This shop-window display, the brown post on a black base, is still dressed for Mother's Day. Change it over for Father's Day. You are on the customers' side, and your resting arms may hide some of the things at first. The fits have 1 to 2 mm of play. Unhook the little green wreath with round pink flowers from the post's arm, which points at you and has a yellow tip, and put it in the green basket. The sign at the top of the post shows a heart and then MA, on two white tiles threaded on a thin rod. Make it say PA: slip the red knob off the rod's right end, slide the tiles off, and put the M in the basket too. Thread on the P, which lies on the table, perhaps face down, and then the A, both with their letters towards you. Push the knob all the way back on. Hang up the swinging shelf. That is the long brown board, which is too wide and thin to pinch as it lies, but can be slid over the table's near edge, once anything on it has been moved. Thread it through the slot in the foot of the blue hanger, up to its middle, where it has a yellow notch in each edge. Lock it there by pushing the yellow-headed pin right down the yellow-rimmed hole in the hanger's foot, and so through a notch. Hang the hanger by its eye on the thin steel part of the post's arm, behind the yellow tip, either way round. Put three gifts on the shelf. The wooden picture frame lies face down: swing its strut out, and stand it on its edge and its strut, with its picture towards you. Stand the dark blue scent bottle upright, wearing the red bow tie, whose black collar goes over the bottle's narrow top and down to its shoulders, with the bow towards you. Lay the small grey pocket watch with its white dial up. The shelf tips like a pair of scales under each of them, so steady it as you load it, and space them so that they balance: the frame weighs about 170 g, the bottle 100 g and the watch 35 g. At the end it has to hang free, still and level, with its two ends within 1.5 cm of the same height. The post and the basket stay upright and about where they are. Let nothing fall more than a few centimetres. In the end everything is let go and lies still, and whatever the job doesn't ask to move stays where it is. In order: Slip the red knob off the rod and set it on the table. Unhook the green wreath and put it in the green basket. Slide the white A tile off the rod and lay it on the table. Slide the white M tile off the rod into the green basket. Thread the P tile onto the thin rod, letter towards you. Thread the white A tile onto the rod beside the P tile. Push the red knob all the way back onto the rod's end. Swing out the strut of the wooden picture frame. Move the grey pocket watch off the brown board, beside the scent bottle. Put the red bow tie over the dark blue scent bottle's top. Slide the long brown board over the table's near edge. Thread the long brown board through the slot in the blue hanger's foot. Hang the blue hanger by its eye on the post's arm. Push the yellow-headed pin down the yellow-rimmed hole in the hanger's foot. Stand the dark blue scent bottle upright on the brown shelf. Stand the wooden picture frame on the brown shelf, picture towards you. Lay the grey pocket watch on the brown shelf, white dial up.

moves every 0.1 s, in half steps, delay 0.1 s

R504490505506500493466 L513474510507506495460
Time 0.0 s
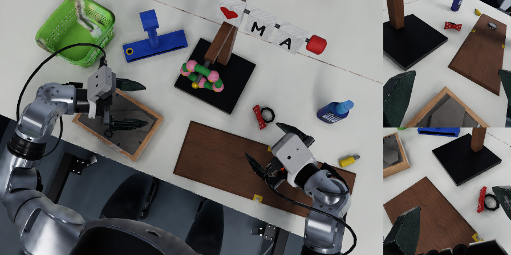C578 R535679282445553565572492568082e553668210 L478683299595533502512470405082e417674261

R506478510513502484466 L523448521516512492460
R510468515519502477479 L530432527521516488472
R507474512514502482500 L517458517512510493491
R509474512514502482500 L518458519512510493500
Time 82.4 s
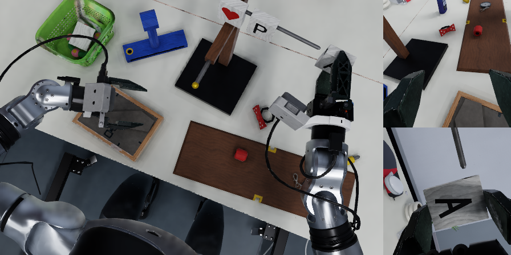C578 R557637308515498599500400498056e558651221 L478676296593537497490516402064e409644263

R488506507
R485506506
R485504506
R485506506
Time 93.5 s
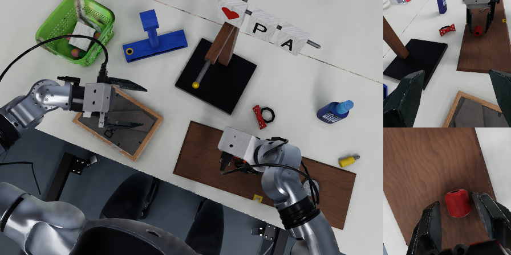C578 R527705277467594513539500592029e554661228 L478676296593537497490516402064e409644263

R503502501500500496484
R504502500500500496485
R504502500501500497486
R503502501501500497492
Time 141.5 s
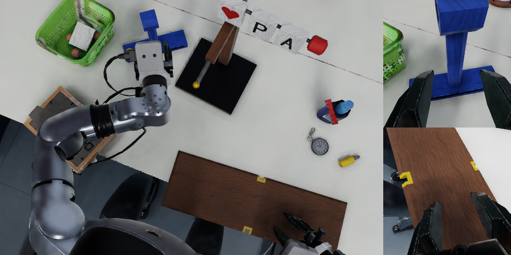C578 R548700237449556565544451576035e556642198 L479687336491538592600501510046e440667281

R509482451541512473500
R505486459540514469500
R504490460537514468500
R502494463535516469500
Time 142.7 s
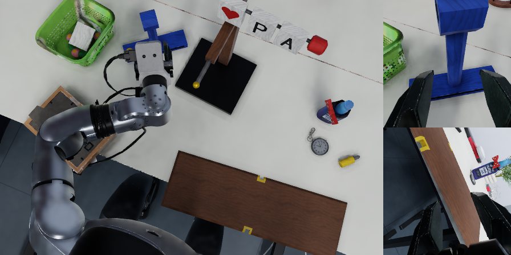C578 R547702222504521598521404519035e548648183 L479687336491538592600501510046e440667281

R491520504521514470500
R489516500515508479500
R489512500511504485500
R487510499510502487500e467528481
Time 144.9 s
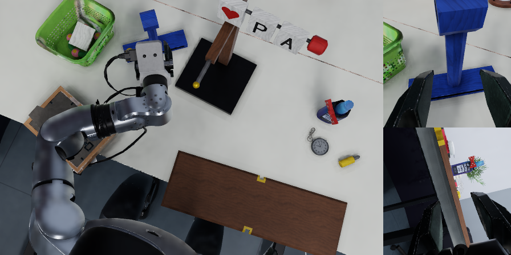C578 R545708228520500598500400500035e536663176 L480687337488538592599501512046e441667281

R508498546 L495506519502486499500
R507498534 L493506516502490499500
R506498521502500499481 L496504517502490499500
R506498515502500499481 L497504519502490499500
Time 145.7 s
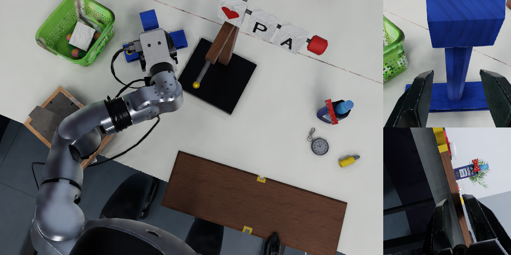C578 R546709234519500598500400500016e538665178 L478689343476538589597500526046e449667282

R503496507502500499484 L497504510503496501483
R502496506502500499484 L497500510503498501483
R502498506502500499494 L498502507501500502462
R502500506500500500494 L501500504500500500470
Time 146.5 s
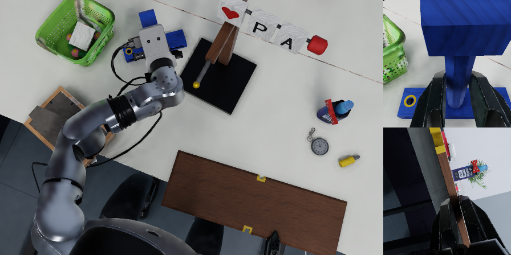C578 R547708235519500598500400500007e537664177 L478690345474537589596500528020e450666282

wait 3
R504490499 L502470495501504502490
R507480497 L503440490503508501490
R507480497 L503446490503508501490
R532484488504506499494 L507472480503520501490
R552488480506508500494 L510490470505534502490
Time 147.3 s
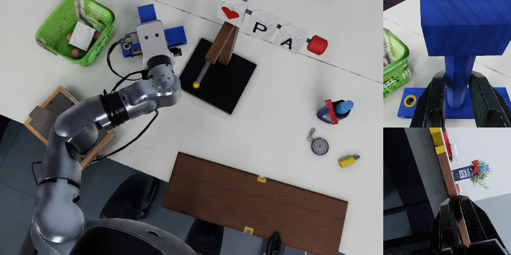C578 R548707234519502598500400502007e538662177 L478683344480536591598501521020e445664283

R570490470506510500494 L511492461507544502490
R576490468506510500494 L519494456507548502490
R577490467506512500494 L522492457507548502490
R579490465506512498494 L518490459507548502490
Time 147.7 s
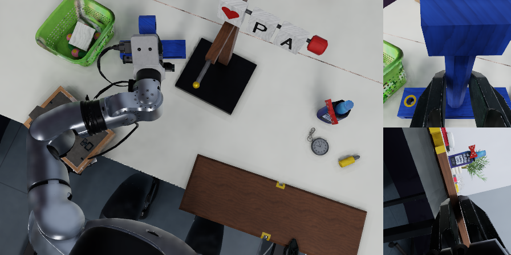C578 R559707229523502597500400502007e540662178 L479682337503533594600503496020e434663280

R553490475504510499494 L518492459505548502490
R528488485504506499494e494504496 L518492459504548500490
R513488495506502498494e490502491 L518494459504546500490e451490474
R508488499506500498494 L518496459502546499490e455490473
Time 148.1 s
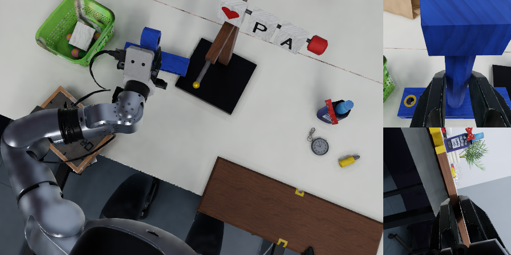C578 R565707226528502596501400501007e541662179 L481682330530532590594504467020e425660277

R506490500 L516490459504546499490
R504490499 L515484462506546498490
R502492499 L516488459503546497490
R502494499 L518490459502548495490
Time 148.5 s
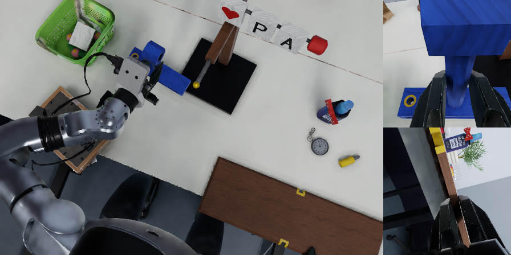C578 R566706226527500596500400500007e540663179 L484683323553533578582505442020e418657273

L517492457500546496490
L515492456501546497490
Re488506492 L516494453501546497490
Re486506492 L513496452501546497490
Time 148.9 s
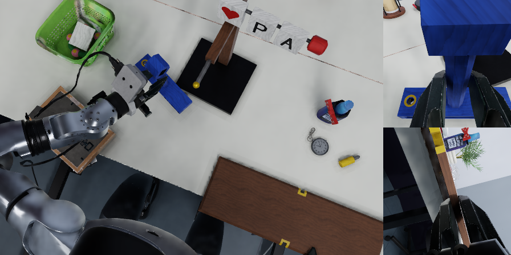C578 R566706226527499596500400499007e540663179 L486682316571532562565503424020e414653270

L514498449499546496490
L511502451499544498490
L511504446499544498490
L512504442499544498490
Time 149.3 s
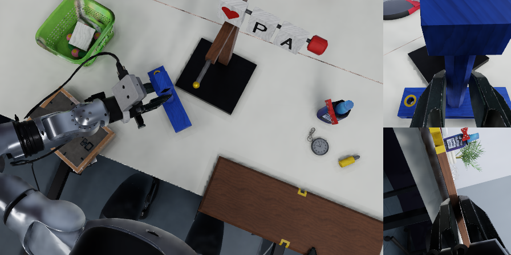C578 R566706226527499596500400499007e539663178 L490682305588531535537501407020e412651268

L511506435497542499490
L513506430498542501490
L513508424498542501490
L516506416498542501490
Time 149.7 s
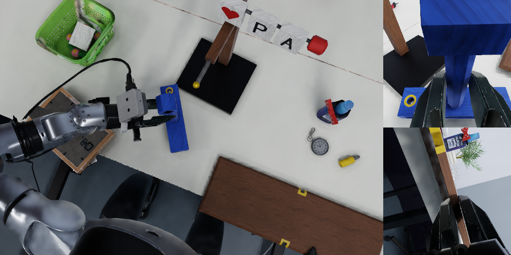C578 R566706227527499596500400499007e538664178 L493683293594532510511500401020e412651268

Re489506494 L514502437500530500490
Re487506494 L515502434499528503490
L515504428500528504490
L515506419498530505490
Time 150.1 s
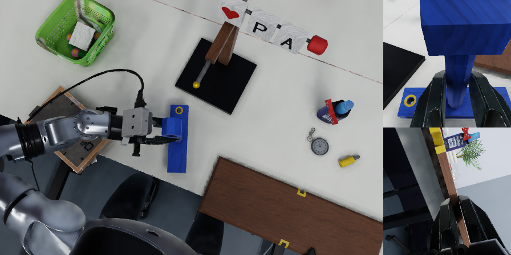C578 R566706226527500596500400500007e537664177 L495683281594533492492500400020e413652268

L516510421498526505490
L516510427498520505490e505522502
L515510434498516505490
L512506448500512504490
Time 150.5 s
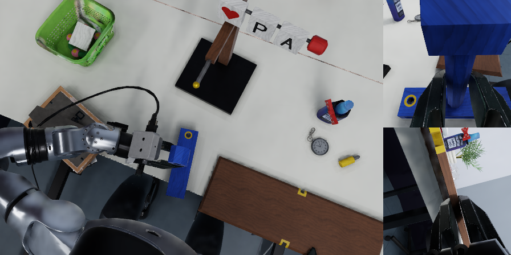C578 R566706226527500596500400500007e537664177 L498685268591536478477499403020e414654269

L510502464501510502490
L512508476
L513516484
L513518489
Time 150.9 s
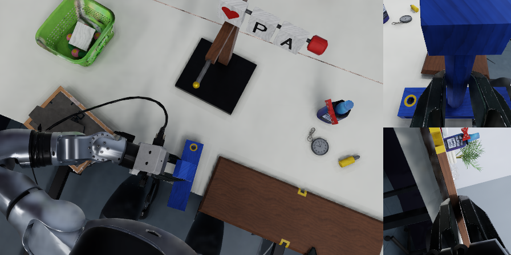C578 R566706226527499596500400499007e537664177 L500685263589537474472500404020e415656270

L510516492
Re490506495 L509516494
Re490506495 L510516494
L510516494
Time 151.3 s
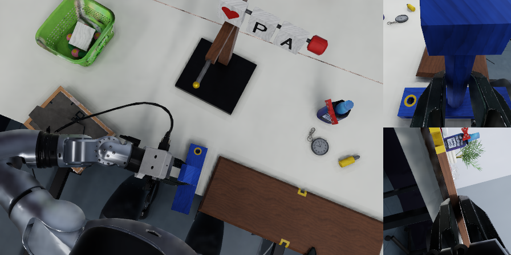C578 R566706226528500596501400499007e536665177 L502688262589537474472500404020e417659271

L507512495
L503506497
L499504498
hold
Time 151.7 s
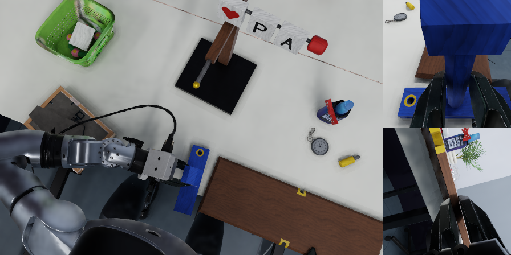C578 R566706226527500596500400500007e536665177 L503689262589537474472500404020e418661271

hold
hold
hold
hold
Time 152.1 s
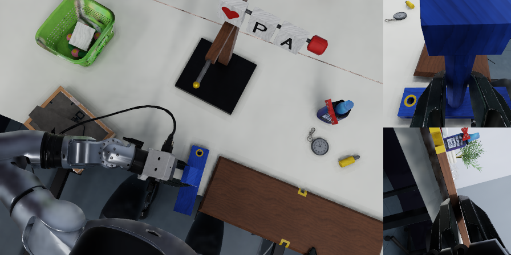C578 R566706226527499596500400499007e536665176 L503689261589537474472499404020e418661271

hold
hold
L510498503500502500490
L519496505504502500490
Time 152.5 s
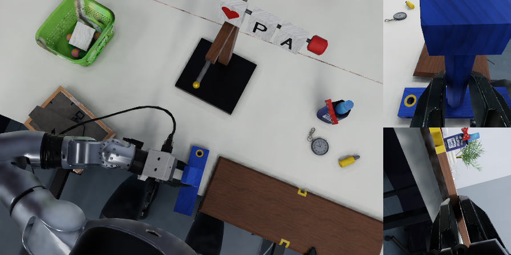C578 R566706226527500596500400499007e536665176 L504689261589536474472499404020e418661272

L523500504
L521504498
L513504506
L508504514
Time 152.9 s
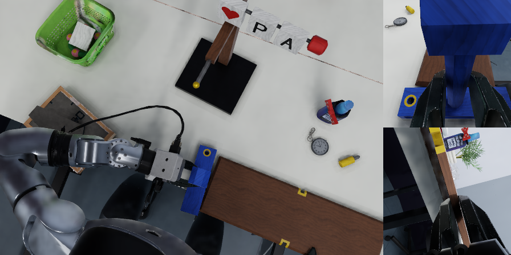C578 R566706226527500596500400499007e536665176 L508688261589537474471501404020e421663273

L503498514
L504492509
L509492507500500500490
L514492503502504499490
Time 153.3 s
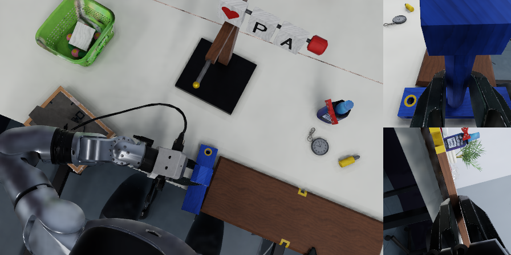C578 R566706226528500596500400500007e536665176 L508689262588538473470500404020e423663274

L520494501502508499490
L520498501502510499490
L516498502502506499490
L513500501502504499490
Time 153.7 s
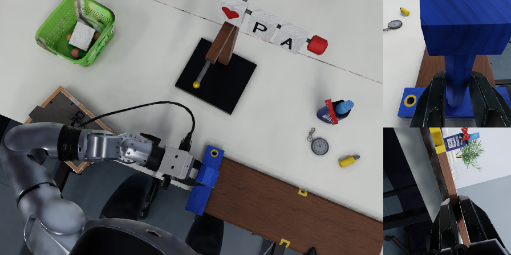C578 R566706226528499596500400499007e536665176 L511688261587537468465500406020e426664276

L513498499502504499490
L513498499
L512500497503504501490
L514500497
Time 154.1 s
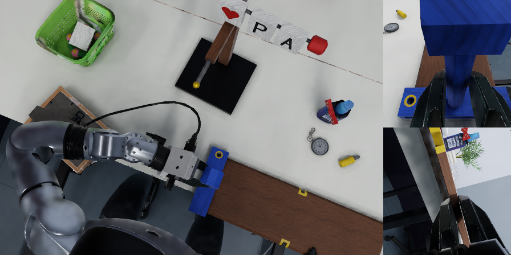C578 R566706226527499596500400499007e536665176 L513688260586537466463500407020e428665277

L512500497503504501490
L507500502
L503500503
hold
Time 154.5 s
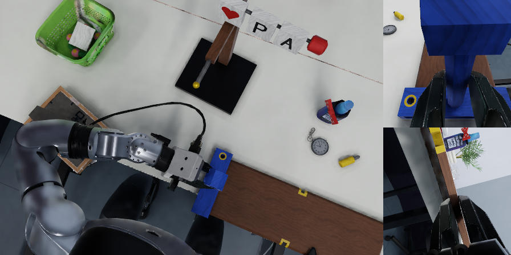C578 R566706226527499596500400499007e536665176 L514688260586537465462500408020e430666278

hold
hold
hold
hold
hold
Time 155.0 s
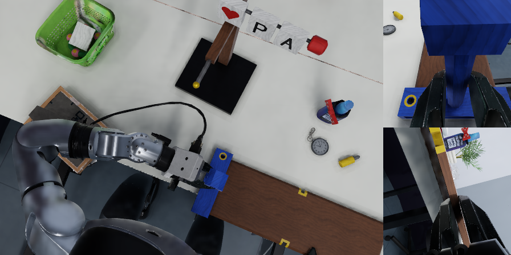C578 R566706226527500596500400499007e536665176 L515688260585538464461500408020e430666278

R496502501 L500506500499498498490
R490504502 L497512497497498499490
R486506503 L497510497
R481506505499500503494 L499504496
R470504512
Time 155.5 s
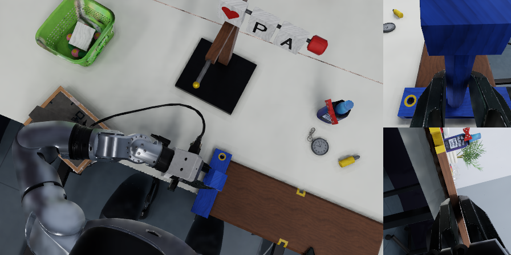C578 R565706226528500596500400500007e535665176 L514690260586537465462500407020e430666277

R459502516
R452500521
R449500524
R447500525
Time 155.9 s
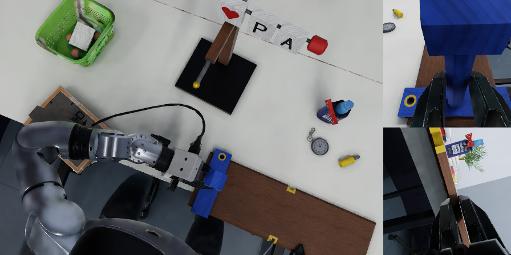C578 R558707229529501596501400501007e531665174 L514690260586537465462500407020e430666277

R447500525
R447498525
R447498525
R447498523
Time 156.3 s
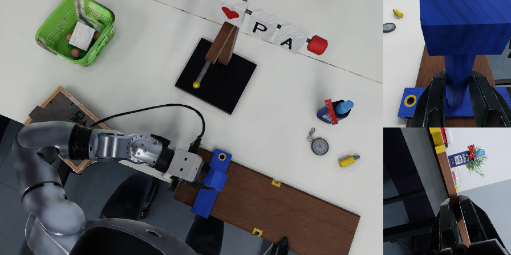C578 R550707232528501596501400501007e527666172 L514690260586537465462500407020e430667277

R447498523
R445498524
R445498524
R445498524
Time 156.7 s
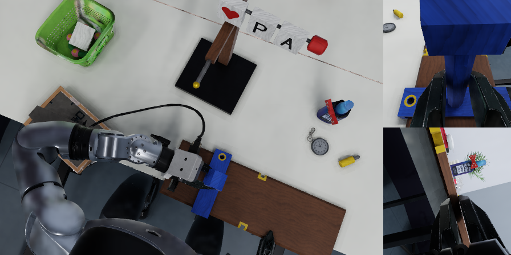C578 R542707236528501596501400501007e522667171 L514690260586537465462500407020e430667277

R443498525
R442498523
R442498523
R442498523
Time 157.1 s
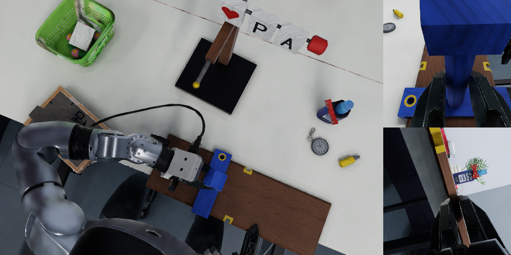C578 R534707239529501596500400501007e518669171 L514690260586537465462500407020e430667277

R444498522
R455498518
R463498515
R465498514
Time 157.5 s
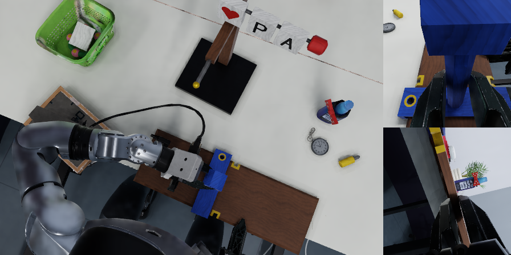C578 R528707242529500596499400501007e514670172 L514690260586537465462500407020e430667277

R466498513
R468498512
R470498512
R470498512
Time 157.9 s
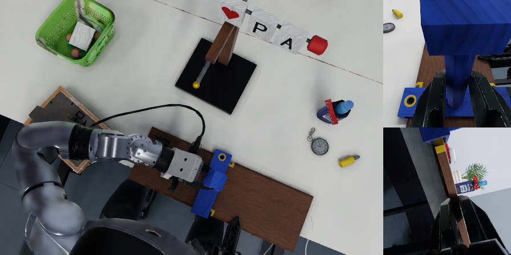C578 R525707243529500596499400501007e512671172 L514690259586537465462500408020e430667277

R470498512
R472498511
R476498510501496504494
R481498507
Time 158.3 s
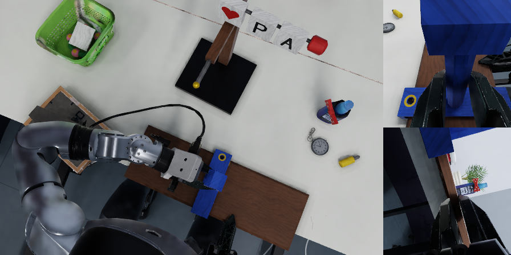C578 R523707244529500596498400501007e510672172 L514690259586537465462500408020e430667277

R483498507
R485498506
R485498506
R487498505
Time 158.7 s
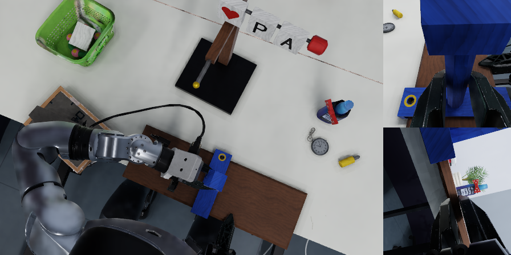C578 R522707244528500596499400501007e510672172 L514690259586537464462499408020e430667277

R493498503
R494498502
hold
hold
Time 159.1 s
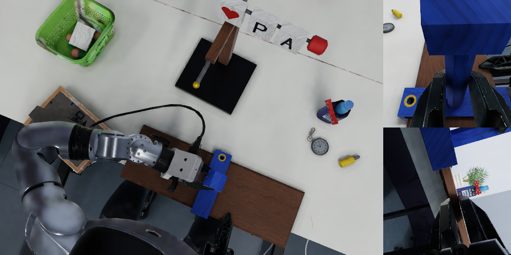C578 R521707244527501596500400501007e510672173 L514690259586537464462499408020e430667277

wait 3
R500498500500500500524
R500498500500500500524
R502502499500500500518
R503504497
R503504497
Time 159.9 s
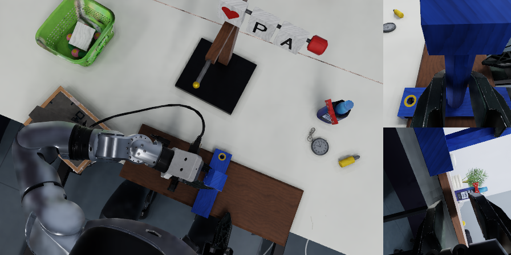C578 R520706245527499596500400499030e510672173 L514690260586537465463500407020e430667277

R503506497
R503506497
R523504476
R543502457
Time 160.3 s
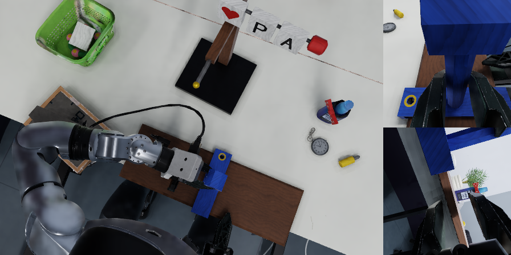C578 R521706244526500596500400500030e511671172 L514690260586537465463500407020e430667277

R543500457
R547498456
R553494449498504501500
R551496454
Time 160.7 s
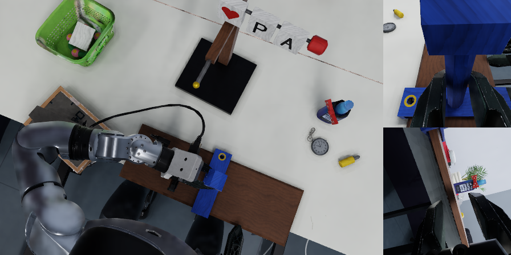C578 R528706235525501597501400501030e516665169 L514690260586537465463500407020e430667277

R546458463486504497505
R541422469477502496505
R556410500470494488500
R572422536472490483500
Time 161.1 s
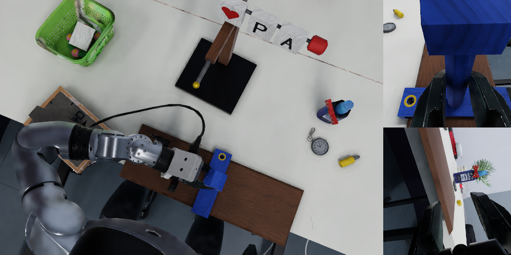C578 R535698228523516596500401516034e522653166 L514690260586537465463500407020e430667277

R580452557474488478500
R579472559476490477500
R567486551484494481500
R565494552483494479500
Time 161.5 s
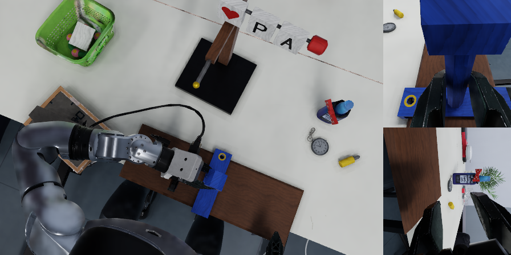C578 R546693237517530594487406532035e533643169 L514690260586537465463500407020e430667277

R567500555481494479500
R564500552481494479500
R567504551479498478500
R571506554478498476500
